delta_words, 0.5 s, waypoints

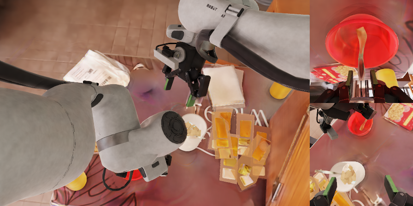R 67 669 398, -26 82 -50, -64 24 73, 85. L -116 781 253, -46 88 10, -19 2 -98, 32. Camera 849, 0 87 50, 100 0 0

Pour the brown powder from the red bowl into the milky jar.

R right 0 open 1 L right 12 up 95 near 3 tipaway 0 open 53
